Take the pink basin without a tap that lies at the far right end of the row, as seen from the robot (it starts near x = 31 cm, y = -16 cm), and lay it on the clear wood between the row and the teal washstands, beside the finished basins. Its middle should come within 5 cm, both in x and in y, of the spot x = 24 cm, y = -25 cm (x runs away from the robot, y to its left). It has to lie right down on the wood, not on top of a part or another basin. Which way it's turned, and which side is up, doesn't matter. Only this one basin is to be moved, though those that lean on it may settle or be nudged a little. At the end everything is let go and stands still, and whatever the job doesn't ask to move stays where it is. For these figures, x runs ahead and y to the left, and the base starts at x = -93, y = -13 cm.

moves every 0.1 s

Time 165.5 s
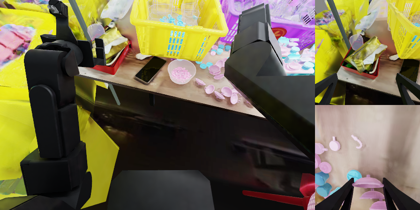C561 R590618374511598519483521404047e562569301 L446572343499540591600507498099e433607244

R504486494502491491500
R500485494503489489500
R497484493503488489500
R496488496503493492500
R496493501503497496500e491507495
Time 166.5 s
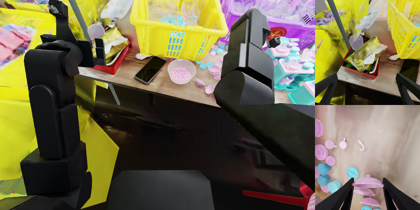C561 R591613371520595525500525403047e561578294 L446572343499540591600507498099e433607244

R497498501
hold
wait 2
R499498495499492497500
R498497489498484496500
R505500482498482493500
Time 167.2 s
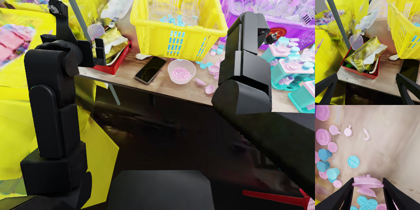C561 R586612370517595527518524404047e561582291 L446572343499540591600507498099e433607244

R514500478499483492500
R524496479500484492500
R525493480500484492500
R525495481499484492500
R524497482499484492500
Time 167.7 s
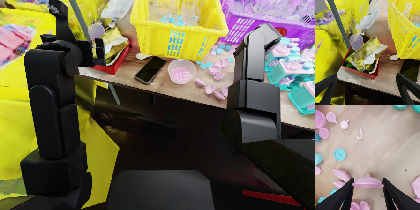C561 R591612361517594530551518416047e570593278 L446572343499540591600507498099e433607244

R524499482499484493500
R524500483499483493500e523511475
R526502484499483493500e523509476
R524504485499484495500
R529506484498484493500
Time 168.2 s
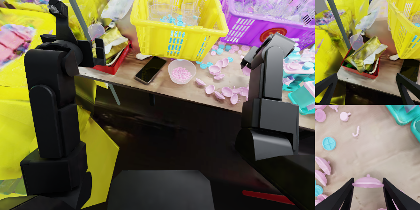C561 R598613355514593534578511438047e580597267 L446572343499540591600507498099e433607244

R529506486498485493500
R521504491499491495500
R515505494499491496500
R511506495499488496500
R517507492498490495500
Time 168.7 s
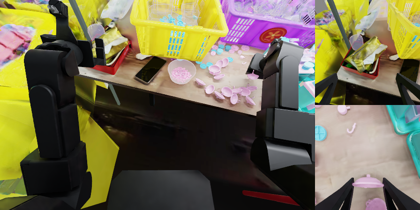C561 R603616352512593536590505457047e589597261 L446572343499540591600507498099e433607244

R516507493498493496500e524494489
R512507496498494496500e521493492
R512509495497494496500
R510508495498497498500
R510509495
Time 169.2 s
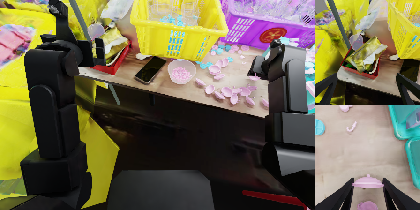C561 R605617352512592538594502466047e595596258 L446572343499540591600507498099e433607244

R509511495
R509510494497501499500e511496496
R508509494497501499500e511495496
R511506495497500498500
R510505495
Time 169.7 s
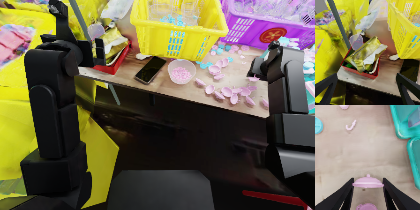C561 R605618352512592538594501467047e596596258 L446572343499540591600507498099e433607244

R509505495
R509505496
R507504497
R503504497
R501502499
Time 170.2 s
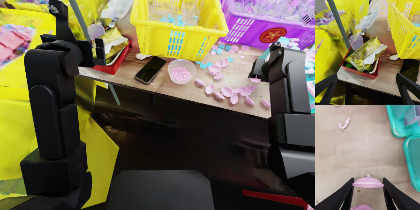C561 R607620351513592536594500466047e598595257 L446572343499540591600507498099e433607244

hold
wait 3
R501501499500500500518
R501501499500500500518
R500500499500500500511
R500496502
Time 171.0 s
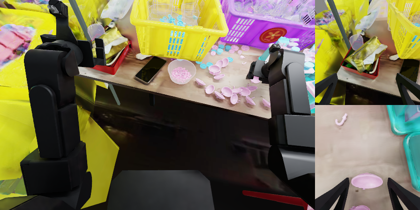C561 R607621350513593535594500466063e598595256 L446572343499540591600507498099e433607244

R499496502
R499496502
R498489500
R497482497502500500500
R496472493507500498500
R495465489510500496500
R492463482510500496500e510502479
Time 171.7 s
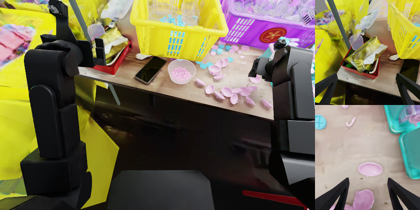C561 R605613346514590541594501466063e598596253 L446572343499540591600507498099e433607244

R490459481511500496500e512500480
R490461482511498494500
R486468485511498496500
R490483490506499498500
R494493496e502499496
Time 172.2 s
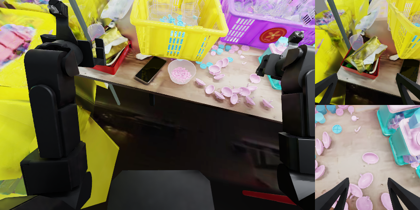C561 R602600340518583552594501466063e601597246 L446572343499540591600507498099e433607244

R497498499e502499499
R499498499
R500497499
R500497499
R500498499
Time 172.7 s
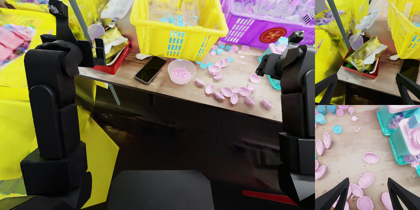C561 R601599340518583552594500466063e602597246 L446572343499540591600507498099e433607244

hold
hold
hold
hold
hold
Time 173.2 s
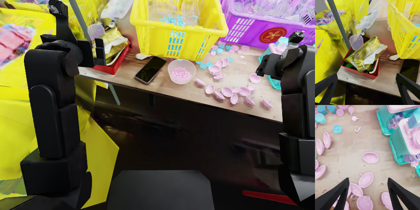C561 R601599339518583552594500466063e602597246 L446572343499540591600507498099e433607244

hold
hold
hold
hold
hold
